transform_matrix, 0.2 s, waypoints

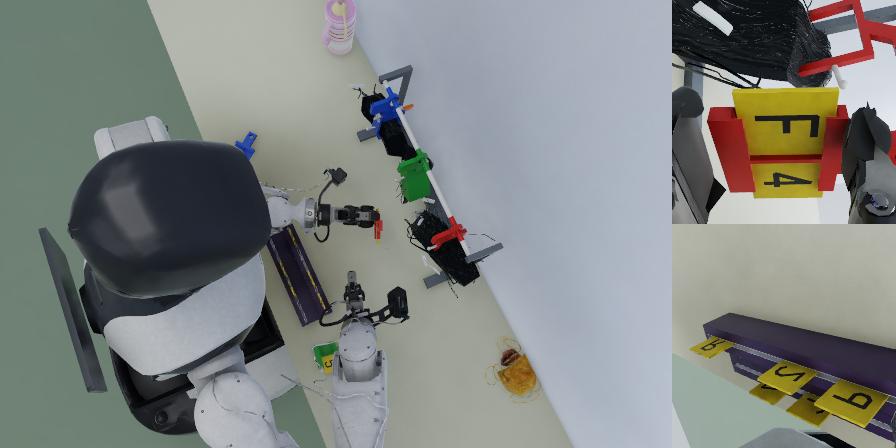R 299 -118 143, 29 60 -74, -13 -74 -65, 110. L 419 34 170, 90 -43 -3, -7 -22 97, 59. Camera 193 -221 1330, 11 23 -97, 92 -40 1
right matrix: 0.949 -0.130 0.286 0.299 -0.284 -0.745 0.604 -0.118 0.134 -0.655 -0.744 0.143; gripper: 0.110
left matrix: 0.420 -0.074 0.904 0.419 0.878 -0.219 -0.426 0.034 0.229 0.973 -0.027 0.170; gripper: 0.059

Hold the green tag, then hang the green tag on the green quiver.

right matrix: 0.824 -0.486 0.291 0.299 -0.552 -0.574 0.605 -0.119 -0.127 -0.659 -0.741 0.141
left matrix: 0.408 0.046 0.912 0.420 0.913 -0.006 -0.408 0.028 -0.014 0.999 -0.044 0.167; gripper: 0.019
